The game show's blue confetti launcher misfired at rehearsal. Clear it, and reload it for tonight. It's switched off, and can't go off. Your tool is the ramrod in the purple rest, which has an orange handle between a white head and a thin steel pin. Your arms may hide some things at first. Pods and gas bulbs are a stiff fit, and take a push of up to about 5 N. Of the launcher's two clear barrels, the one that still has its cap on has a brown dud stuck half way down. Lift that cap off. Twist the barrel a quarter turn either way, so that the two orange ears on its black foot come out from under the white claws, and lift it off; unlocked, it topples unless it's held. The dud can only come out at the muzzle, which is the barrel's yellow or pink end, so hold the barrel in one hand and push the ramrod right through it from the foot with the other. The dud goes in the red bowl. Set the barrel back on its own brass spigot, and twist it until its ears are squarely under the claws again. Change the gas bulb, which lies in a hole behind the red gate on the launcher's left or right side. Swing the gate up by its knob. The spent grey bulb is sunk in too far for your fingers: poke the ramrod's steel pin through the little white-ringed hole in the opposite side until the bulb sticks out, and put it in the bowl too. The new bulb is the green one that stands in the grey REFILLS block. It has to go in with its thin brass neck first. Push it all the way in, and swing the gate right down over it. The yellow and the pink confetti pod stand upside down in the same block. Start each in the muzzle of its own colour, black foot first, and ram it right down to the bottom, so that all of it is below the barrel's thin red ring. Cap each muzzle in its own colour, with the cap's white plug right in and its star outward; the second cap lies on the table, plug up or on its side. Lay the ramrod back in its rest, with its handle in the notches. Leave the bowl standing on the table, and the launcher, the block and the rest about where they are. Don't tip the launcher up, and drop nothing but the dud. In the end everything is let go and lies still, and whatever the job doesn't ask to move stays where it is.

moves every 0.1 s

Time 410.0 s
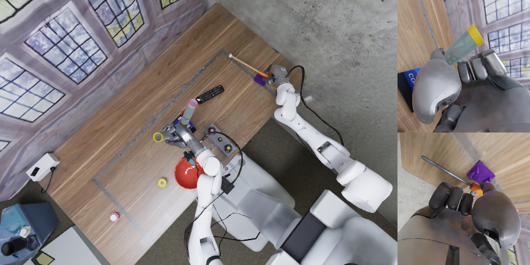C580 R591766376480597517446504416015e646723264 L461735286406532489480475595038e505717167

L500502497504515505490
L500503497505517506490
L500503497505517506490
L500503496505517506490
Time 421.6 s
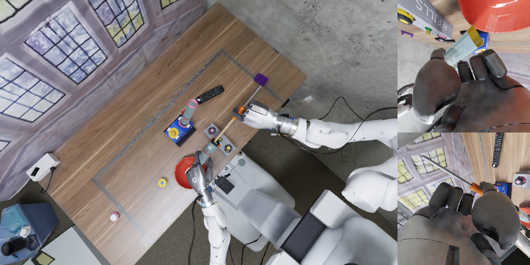C580 R540703306470573562583552479015e682676279 L506745262517569570414476545038e520710113

R485522479
R485522478
R485523478e478507521
R489518482e484515511
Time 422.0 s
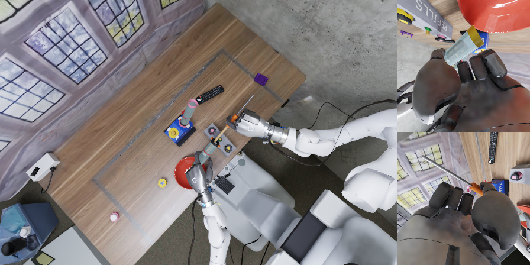C580 R535710300470573562583552479015e674676287 L506745262517569570414476545038e520710113

R492512487
R493507491
R494508491e495522496
R494508491e498531489
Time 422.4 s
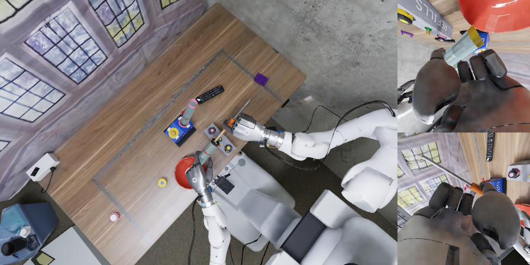C580 R533713297470573561583552479015e671682288 L506745262517569570414476545038e520710113

R495509491
R492511488
R489515485e488532492
R488516484e488533489
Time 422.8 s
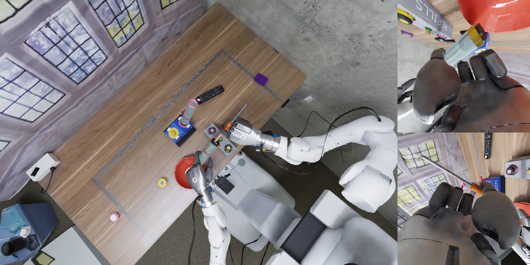C580 R530715293469573562582553479015e668692285 L506745262517569570414476545038e520710113

R490515486
R494510491
R495510492
R495509494
